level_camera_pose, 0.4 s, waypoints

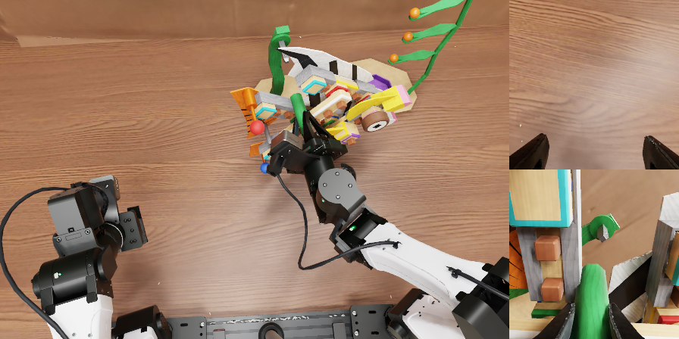R 91 643 334, -22 3 97, 58 -80 16, 22. L -258 710 156, -11 87 48, 97 0 23, 61. Camera 888, 0 94 34, 100 0 0
R523661334478503597558420516022 L436678289489587548597500523061

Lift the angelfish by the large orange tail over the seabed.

R523661334478503598558420515000 L436678289488587547597501524060
